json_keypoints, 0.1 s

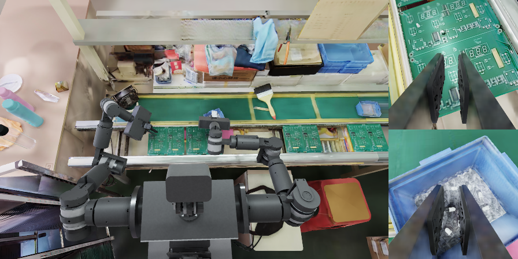R 496 -141 161, 61 -7 -79, -10 -99 1, 12. L 406 182 175, -16 -59 -79, -95 32 -5, 11. Camera -28 -3 1302, 37 -3 -93, -2 -100 2
{"right": {"points": [422.8, -132.9, 255.7, 497.8, -125.7, 161.0, 494.6, -157.1, 161.3]}, "left": {"points": [424.9, 252.2, 270.6, 391.2, 186.8, 174.5, 420.4, 176.9, 176.0]}}

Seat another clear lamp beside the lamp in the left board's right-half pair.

{"right": {"points": [423.8, -133.3, 252.0, 498.6, -125.5, 157.2, 495.6, -157.3, 157.6]}, "left": {"points": [425.0, 252.2, 270.6, 391.6, 186.7, 174.6, 420.1, 177.0, 176.0]}}
